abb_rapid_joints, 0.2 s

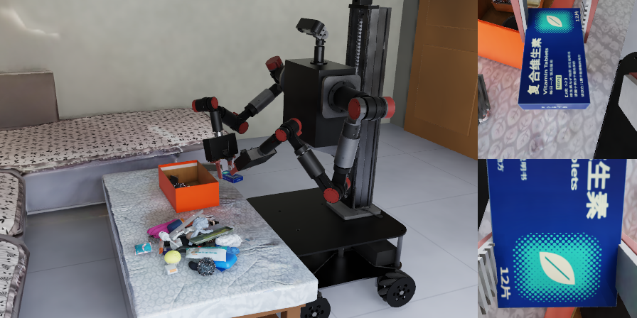R joints 149 -102 -113 -65 34 118 -73, 375 -48 141, -9 26 -96, 92 39 2, 50. L joints -92 -101 140 -131 -9 95 14, 341 32 184, 28 -69 -67, -92 -38 1, 70. Camera 943 1677 869, -32 -88 -34, -94 34 0
T_ROB_R: MoveAbsJ [149.1,-101.8,-112.8,-64.7,33.9,117.9,-73.1], vmax, fine, tool0;
T_ROB_R: g_MoveTo 49.9;
T_ROB_L: MoveAbsJ [-92.3,-101.4,140.4,-130.8,-8.6,94.9,14.0], vmax, fine, tool0;
T_ROB_L: g_MoveTo 69.6;

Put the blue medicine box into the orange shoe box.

T_ROB_R: MoveAbsJ [150.2,-100.5,-110.9,-62.3,33.0,117.4,-75.0], vmax, fine, tool0;
T_ROB_R: g_MoveTo 46.5;
T_ROB_L: g_MoveTo 69.9;
